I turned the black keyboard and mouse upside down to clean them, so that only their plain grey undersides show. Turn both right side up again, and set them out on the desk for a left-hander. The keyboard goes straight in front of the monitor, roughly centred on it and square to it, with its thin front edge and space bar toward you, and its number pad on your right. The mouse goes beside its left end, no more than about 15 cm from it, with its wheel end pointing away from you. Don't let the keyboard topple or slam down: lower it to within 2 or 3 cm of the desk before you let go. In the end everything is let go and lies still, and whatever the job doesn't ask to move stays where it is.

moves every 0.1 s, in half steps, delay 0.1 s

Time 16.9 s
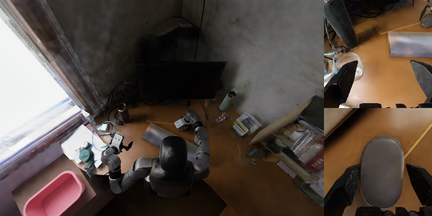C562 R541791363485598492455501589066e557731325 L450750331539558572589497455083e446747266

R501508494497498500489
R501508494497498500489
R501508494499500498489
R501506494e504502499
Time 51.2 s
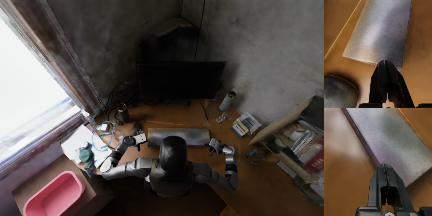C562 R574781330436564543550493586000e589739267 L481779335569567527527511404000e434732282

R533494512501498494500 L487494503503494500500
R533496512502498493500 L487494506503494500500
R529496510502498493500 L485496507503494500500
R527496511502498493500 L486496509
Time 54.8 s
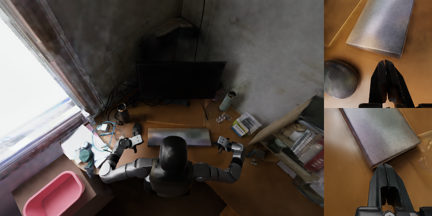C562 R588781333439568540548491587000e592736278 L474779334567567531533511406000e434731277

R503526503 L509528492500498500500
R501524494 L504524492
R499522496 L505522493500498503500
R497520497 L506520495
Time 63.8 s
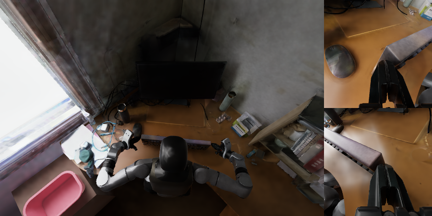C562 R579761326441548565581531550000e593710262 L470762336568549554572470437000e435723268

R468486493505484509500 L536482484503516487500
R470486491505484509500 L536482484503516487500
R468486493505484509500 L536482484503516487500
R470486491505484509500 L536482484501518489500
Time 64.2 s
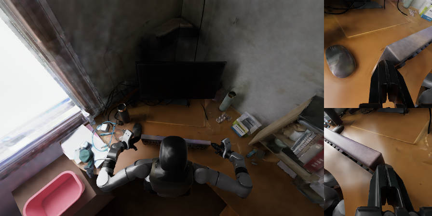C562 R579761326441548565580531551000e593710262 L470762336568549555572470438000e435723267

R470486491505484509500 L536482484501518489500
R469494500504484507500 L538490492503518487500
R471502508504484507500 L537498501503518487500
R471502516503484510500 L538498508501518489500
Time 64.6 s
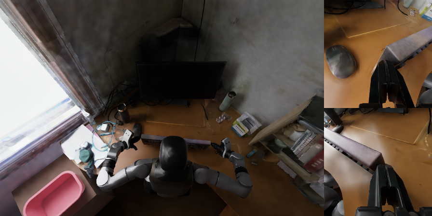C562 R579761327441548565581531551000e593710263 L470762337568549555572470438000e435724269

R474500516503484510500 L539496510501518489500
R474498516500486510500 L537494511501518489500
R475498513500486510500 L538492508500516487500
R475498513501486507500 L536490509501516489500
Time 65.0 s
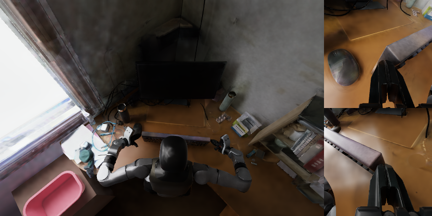C562 R579763333441548565580530551000e594712268 L470764342568549555572471437000e434725274

R473500514501484504500 L537492511501516492500
R473498517501484504500 L536494512501518494500
R471500516500484503500 L536496512499518496500
R472502510500484503500 L533496506498516494500
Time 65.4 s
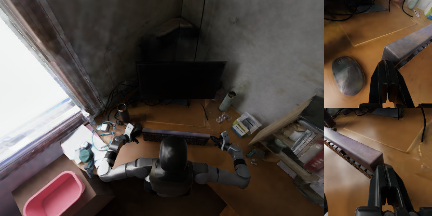C562 R580764339442549565581528551000e595715272 L471764348567549555572473436000e433726280

R472502510501482502500 L532498505498516494500
R472502513501482502500 L533498506499516496500
R473504517501484502500 L533500509499516498500
R473504517501484502500 L533500512500516500500
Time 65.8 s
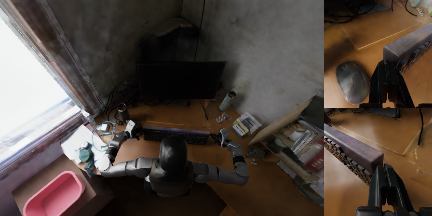C562 R581765343444552564582524552000e596718275 L472766353566551555572476435000e433727285

R471502516501484502500 L533500509500518500500
R471504516500484500500 L532502510500518500500
R471506518502484499500 L532504510501518502500
R471508521502484499500 L530504512501516502500
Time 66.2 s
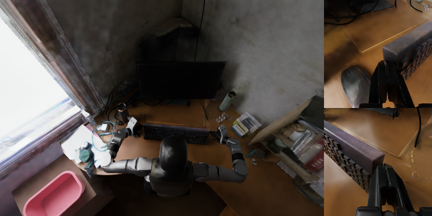C562 R581767348446555563582520553000e596721278 L472767358564555553572480434000e434729290

R471508524502484499500 L531506513501516502500
R470504520503484500500 L532504510502516499500
R470508517503484500500 L532506507502516499500
R468510518503484500500 L532510507503516500500
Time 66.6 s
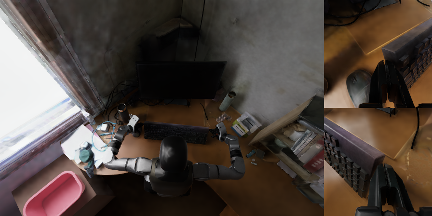C562 R582769352448559562583516554000e595724282 L473770363562559553572485433000e435731295

R468514521503484500500 L533512509501516502500
R468516521503484500500 L533514512501516502500
R468516521503484500500 L533514509500516500500
R466516518503484500500 L533516506500516500500
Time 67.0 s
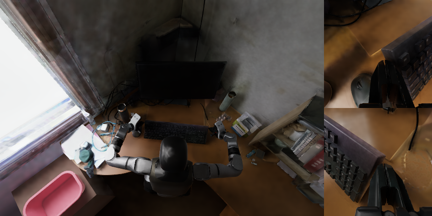C562 R582773356451562561583511555000e594728286 L473773367559562552572489431000e437733299

R464518516503484500500 L534516503501516502500
R463518515503484500500 L535516502500516500500
R462516513503482500500 L535516502502516499500
R460514512501482502500 L537514501500516497500
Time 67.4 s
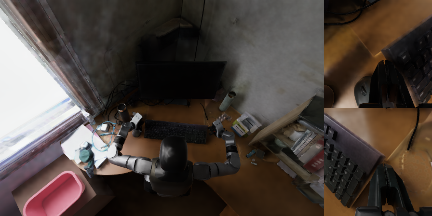C562 R582778359454566560582507556000e593731289 L473778370556565552572494431000e439736302

R460510512503484503500 L537508498500516497500
R458508511504484505500 L537506498500516497500
R456506510504484505500 L539506497502516496500
R456504510504484505500 L539504497502516496500
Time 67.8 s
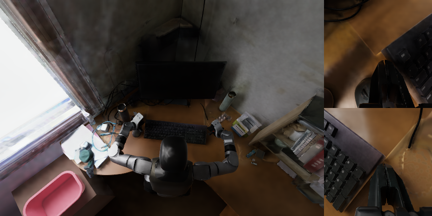C562 R583781360455568558582505557000e592732291 L473781371554567551571496430000e440737304

R455502511505484506500 L540502496503516495500
R455500514505484506500 L540500496502516493500
R453498512508482506500 L542498497502516493500
R453496512508482506500 L542498497502516493500
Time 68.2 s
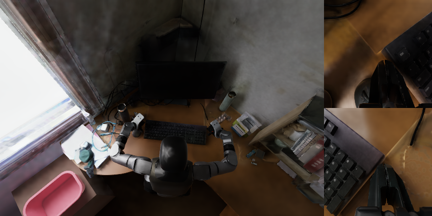C562 R583783360457570557582504557000e591733292 L473783371552569550571498429000e441738304

R452494514506484508500 L543494496502516493500
R450494512506484508500 L543494496502516490500
R450494512506484511500 L545494495502516490500
R449494513507484512500 L546494496502516490500
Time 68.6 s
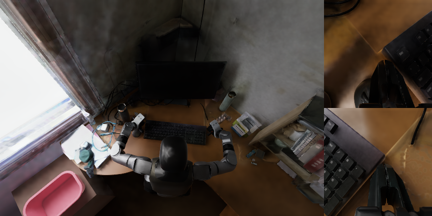C562 R583785360458571557582502558000e591734293 L473785371551570550571499429000e442739305

R449494513507484512500 L545494495502516490500
R448492512509482511500 L546494496503516487500
R446494513508482509500 L547494498503516487500
R446492513509482511500 L547492495503516487500
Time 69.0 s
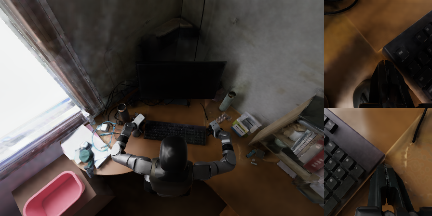C562 R583787361459571557582502557000e590735293 L473787371551570550571499429000e442740305

R445492511507482512500 L547492495504516489500
R443490513507482512500 L547492495504516489500
R443492513507482512500 L547492495504516489500
R443490513507482512500 L547490495503516487500
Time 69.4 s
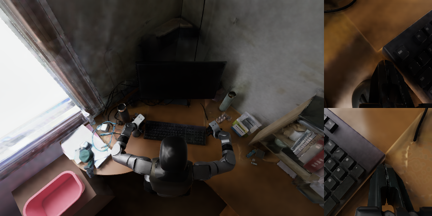C562 R583788361459571557582502557000e590735293 L473788371551570550571499429000e443740305

R443486513507482512500 L549488494503516487500
R443484513509482514500 L550486495503516487500
R442484514509482514500 L550484495503516487500
R442484514509482514500 L549484494504516489500
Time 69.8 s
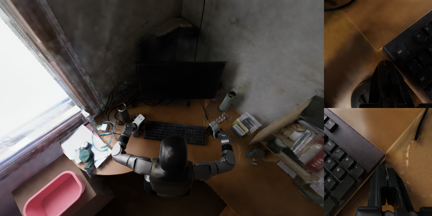C562 R582788361459571557582502557000e590736294 L473789371551570550571499430000e443741305

R442484514509482514500 L550484495503516487500
R442484514509482514500 L552484494503516487500
R442484514509482514500 L550484495503516487500
R442484511509480514500 L550484495503516487500
R442484511509480514500 L550484495503518487500
R442482511509480514500 L550484495503518487500
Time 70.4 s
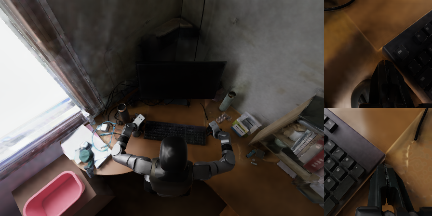C562 R582789361459571557582502557000e590736294 L473789371550570550571499430000e443741305

R442484511507482512500 L549484494503516487500
R442484511507482512500 L549482494503516487500
R442484511507482512500 L550482495503516487500
R442484511509480514500 L552482494504518486500
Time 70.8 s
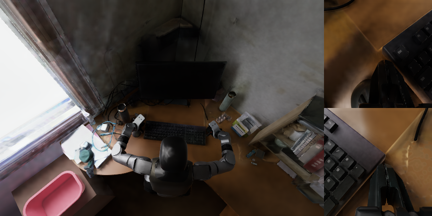C562 R582789361460572557583501556000e590736294 L473789371550571550571499430000e443741305

R442482511509480514500 L552482494504518486500
R453488512509480514500 L542488497504518486500
R463494512509480514500 L530492499503518487500
R475498513507482512500 L518496500503516487500
R480500511508484509500 L514498501502514490500
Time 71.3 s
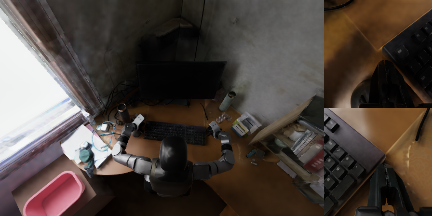C562 R582789361456570557581503558000e589737295 L473789371553569549570498428000e443741306

R492500509505488506500 L505498503502512493500
R502500509504490505500 L494500505503508497500
R514502507503492500500 L485500507502506499500
R515504503 L484498508
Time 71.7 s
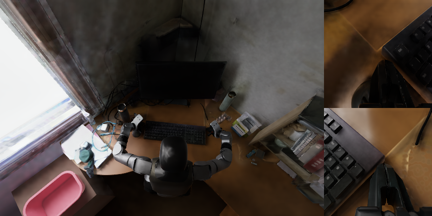C562 R582789362450566557578505562000e587738298 L473789371559566547566494425000e444742306

R512498498 L488488507
R500490497 L497480503504504502500
R494456489 L501450494504504502500
R492428484 L500424487
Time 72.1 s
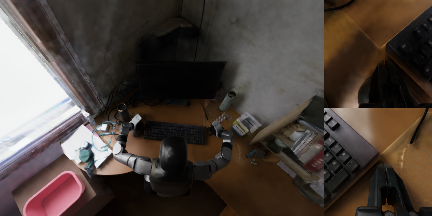C562 R585787362451567556577504563000e587737298 L470788371559567546566494425000e443740306

R483404476503496503525 L504400473503502500525
R472398469502496506525 L508392465503502497525
R472402463502496506540 L510396458503502497540
R474406465505496506533 L512400461505502496533
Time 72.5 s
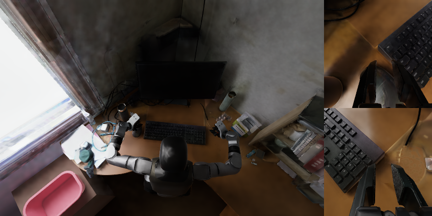C562 R586773354452569555578504563029e594727288 L468774365557568545566495425029e437731300

R478426474507498505540 L512418470506502495540
R483440483507498505532 L511432478509502495532e490466472
R486460499508498504518 L509454495509502495518e496488485
R492474506507498502505 L504466507509502498505
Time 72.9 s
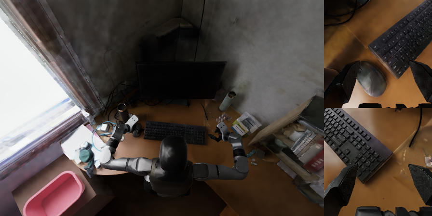C562 R584763348450568554577506563079e596716281 L469764357558568545565493425079e434722293

R498486510507500502500 L502480512506502501500
R501492507e500510497 L498490507
R502492506 L497492505
R504494505 L495496504
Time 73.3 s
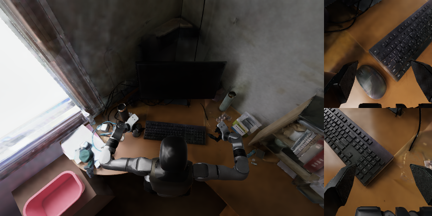C562 R583760348449566555577506564081e596715280 L470761358559566546565495424081e433722293

R504498502 L495496504
L497498503
L498498501
hold
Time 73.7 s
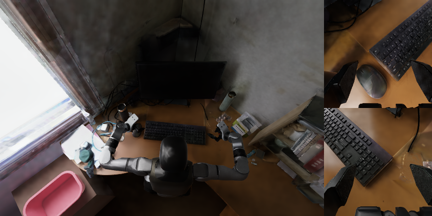C562 R583760349450566556577505564081e596715280 L469760358559566546565495424081e433721293

hold
hold
hold
hold
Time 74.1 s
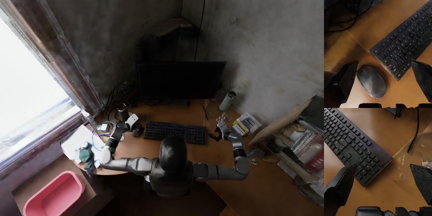C562 R583760349449566556577505564081e596715280 L469760359559566546565495424081e433721293

hold
hold
hold
hold
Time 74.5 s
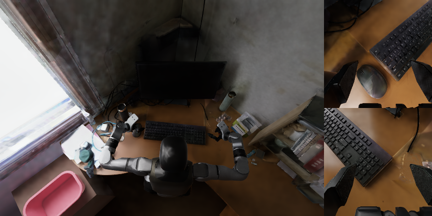C562 R583760349450566556577505564081e596715280 L469760359559566546565495424081e433721293

hold
hold
hold
hold
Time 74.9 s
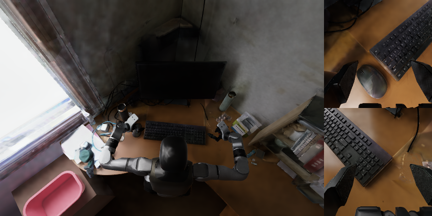C562 R583760349450566556577505564081e596715280 L469760359559566546565495424081e433721293

hold
hold
hold
hold
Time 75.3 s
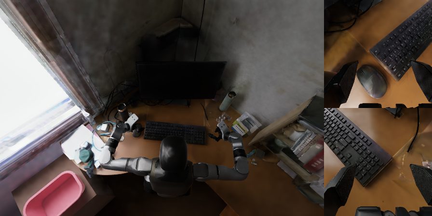C562 R583760349450566556577505564081e596715280 L469760359559566546565495424081e433721293

done
